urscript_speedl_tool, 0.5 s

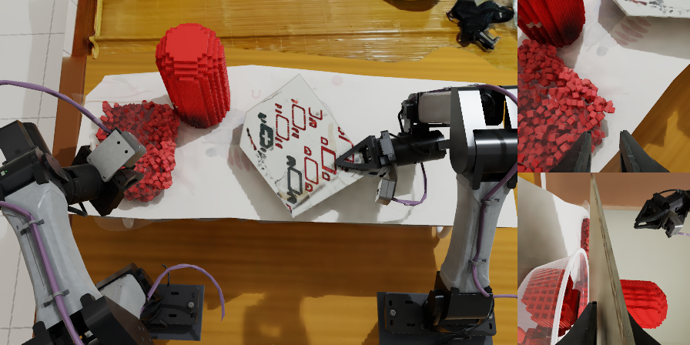R 153 844 315, -98 6 -17, -6 -100 -5, 10. L -228 760 266, 48 77 42, 67 -1 -75, 19. Camera 933, -1 94 33, 100 1 0

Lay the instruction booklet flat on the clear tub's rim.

speedl(in_tool([0.000, -0.014, 0.001, -0.01, 0.01, 0.00]), a=5) # right
rq_move(146) # right
speedl(in_tool([0.000, 0.000, 0.000, 0.00, 0.00, 0.00]), a=5) # left
rq_move(202) # left
